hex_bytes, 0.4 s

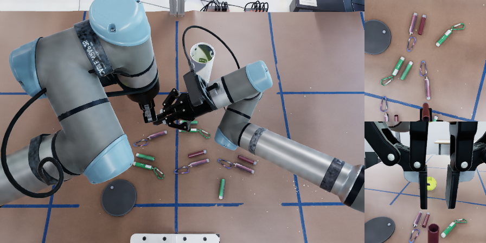R -66 635 245, -87 42 -24, -26 0 97, 12. L -82 558 244, 0 100 -1, -25 1 97, 22. Camera 795, 1 94 35, 100 -1 0

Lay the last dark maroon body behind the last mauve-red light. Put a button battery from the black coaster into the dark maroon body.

800800800800800800FFF8B38D07927FE801907BD9
